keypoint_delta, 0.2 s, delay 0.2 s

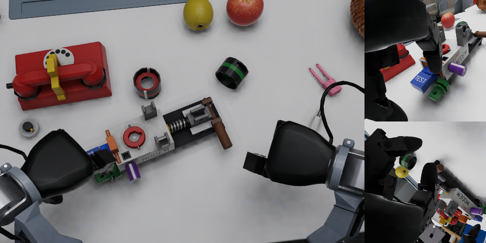R 150 689 180, -2 94 35, -100 -4 3, 26, tips 4 66 127, 3 100 122, -41 42 60. L -156 703 146, 2 100 4, -86 4 -51, 68, tips 0 -45 120, -4 -128 127, -40 -49 61. Camera 776, 0 94 34, 100 0 0

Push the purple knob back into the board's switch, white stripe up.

R500500500506500500493500500t500500500i500499500 L517513483462490552495503503t500499500m500500500
